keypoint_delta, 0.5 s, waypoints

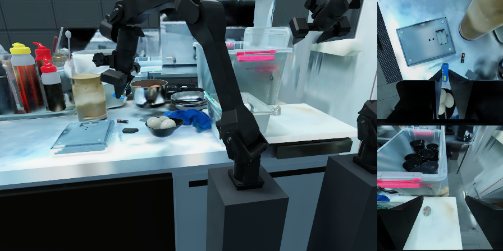R 403 54 887, -12 65 75, 98 -2 17, 86. L -218 198 749, -28 96 7, 9 -5 99, 9. Camera 335, 0 38 93, 100 1 0

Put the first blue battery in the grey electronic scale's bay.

R500500500 L418546519489500479500499491
